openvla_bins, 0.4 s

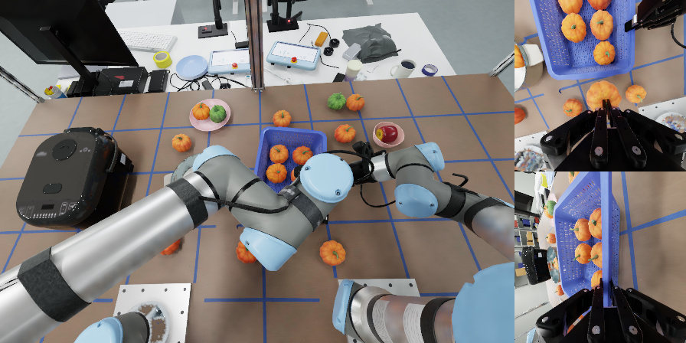R 239 36 747, -62 24 74, 77 37 52, 14. L 119 138 592, 5 43 90, 97 20 -15, 5. Camera 806, -5 -43 -90

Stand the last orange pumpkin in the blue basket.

128 128 128 128 128 128 0 90 43 170 125 108 85 1
